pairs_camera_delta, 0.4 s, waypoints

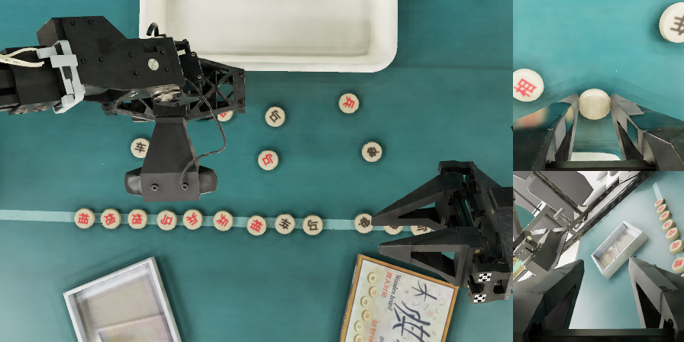R 134 60 720, -100 7 1, -4 -67 74, 32. L -86 -82 854, -1 5 100, -100 2 -1, 22. Camera 863, -1 -5 -100

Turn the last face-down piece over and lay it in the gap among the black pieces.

R: position x=+0 y=+0 z=+0 rotation rx=-0.1 ry=+0.0 rz=+0.0 grip=-1 | L: position x=+19 y=+22 z=-58 rotation rx=+2.6 ry=+23.5 rz=-12.1 grip=-11
